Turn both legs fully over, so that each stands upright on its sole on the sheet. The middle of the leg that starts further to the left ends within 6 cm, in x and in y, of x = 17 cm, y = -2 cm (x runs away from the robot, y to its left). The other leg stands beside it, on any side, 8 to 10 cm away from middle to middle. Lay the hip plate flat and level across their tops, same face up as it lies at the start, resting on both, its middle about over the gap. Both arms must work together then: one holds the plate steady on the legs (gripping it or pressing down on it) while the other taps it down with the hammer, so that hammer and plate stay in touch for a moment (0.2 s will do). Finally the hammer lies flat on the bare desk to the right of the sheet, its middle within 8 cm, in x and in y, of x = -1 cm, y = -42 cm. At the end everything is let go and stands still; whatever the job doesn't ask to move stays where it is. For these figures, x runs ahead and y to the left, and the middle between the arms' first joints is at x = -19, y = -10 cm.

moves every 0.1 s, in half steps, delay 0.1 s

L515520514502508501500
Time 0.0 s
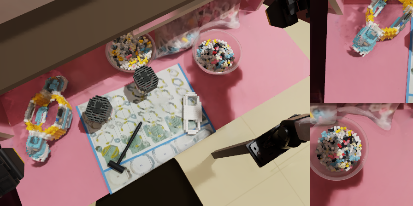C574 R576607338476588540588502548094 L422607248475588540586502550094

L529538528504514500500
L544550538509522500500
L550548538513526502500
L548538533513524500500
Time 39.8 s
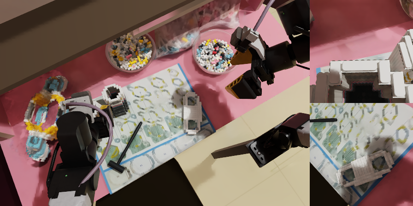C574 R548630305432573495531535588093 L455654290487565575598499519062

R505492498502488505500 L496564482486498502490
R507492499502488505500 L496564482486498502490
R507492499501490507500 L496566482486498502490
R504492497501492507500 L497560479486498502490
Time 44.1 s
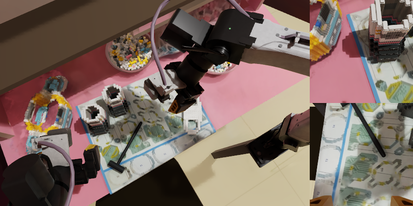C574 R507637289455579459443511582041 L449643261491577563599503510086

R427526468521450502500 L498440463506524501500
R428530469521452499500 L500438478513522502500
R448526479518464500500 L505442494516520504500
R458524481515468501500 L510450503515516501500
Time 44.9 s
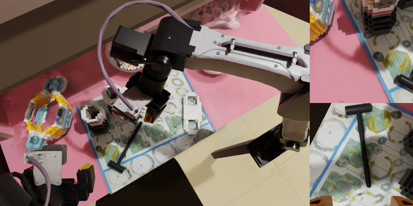C574 R490640282470585455419502558041 L448641251500582558600500500086

R483522485507486495500 L504456511515506501500
R481522484507486495500 L504456511515504501500
R486524484507486495500 L504456511515504501500
R485524486504488496500 L503456513514504503500
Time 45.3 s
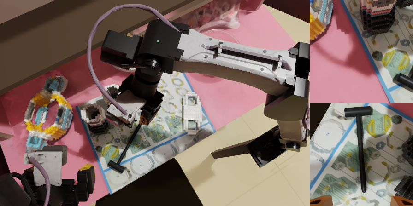C574 R487641281474586455415502553041 L448641251501581558600499499086

R485522486504488496500 L504464511513504502500
R485524486504488496500 L504480506508502502500
R491522487504490496500 L501492503
R496522489504492496500
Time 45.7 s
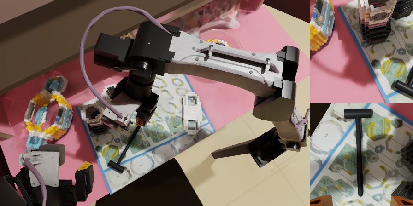C574 R485642280476586455414502550041 L449636252501578562600500498086

R498518490504494496500
R500518491504496496500
R500520491504496496500
R500522491504496496500
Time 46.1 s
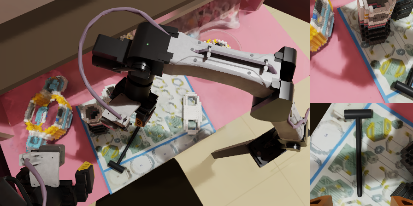C574 R485641280476586455413502549041 L449636252501578563600500497086

R499520493
R499518497
R500514500
R502508501
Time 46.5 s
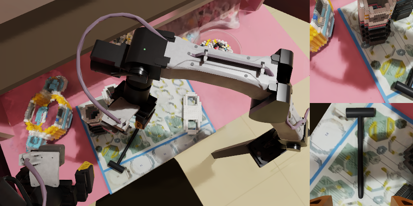C574 R484644279478588457412502548041 L449636252501578563600500497086

R503504499
hold
hold
hold
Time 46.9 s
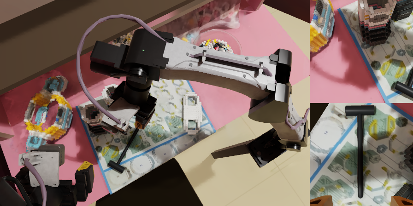C574 R485644279479588457412503548041 L449636252501578563600501497086

hold
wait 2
R496522489
R492550480
R497566470
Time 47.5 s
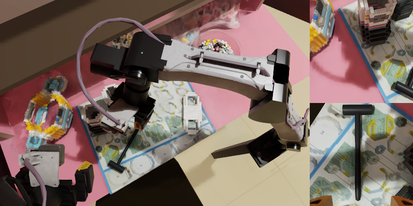C574 R483651278479588457412502547041 L449636252501578563600501498086

R498560468
R496550471
R495546475
R494544477
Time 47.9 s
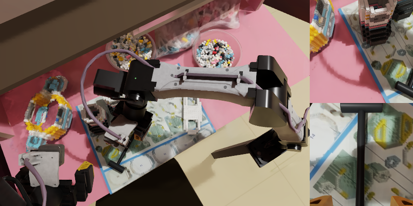C574 R482664273480588456411503546041 L449636252501578563600501498086

R496540480500504500500
R499522488
R499522493
R496528494
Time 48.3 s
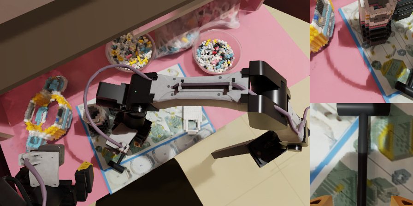C574 R481670270479587456411501545041 L449636252501578563600501498086

R498532495
R499534493498504495500
R502530496498504495500
R502530496498504495500
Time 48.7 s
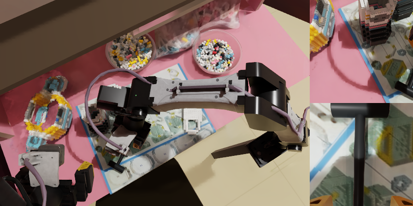C574 R480673269477587456411500546041 L449636252501578563600501498086

R502526496498504495500
R500528496498504495500
R503530495499504493500
R503532495499504493500
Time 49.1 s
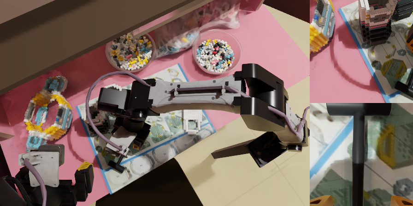C574 R480676268477587456411500546041 L449636252501578563600501498086

R502524496498504495500
R503518499498504495500
R503514499498504495500
R502512501498504495500
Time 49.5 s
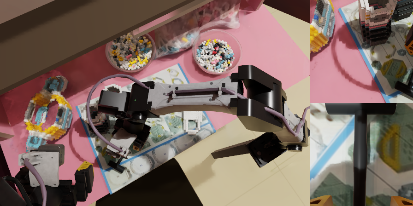C574 R480678268478587456411500546041 L449636252501578563600501498086

R502512501
R502512501
R502510501
hold
hold
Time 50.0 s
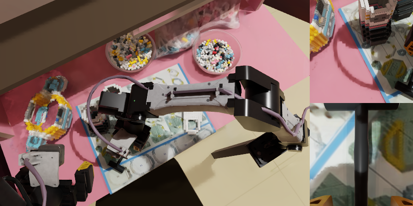C574 R481679268479587456412502547041 L449636252501578563600501498086

hold
hold
R499498502500500500460
R499498502500500500460
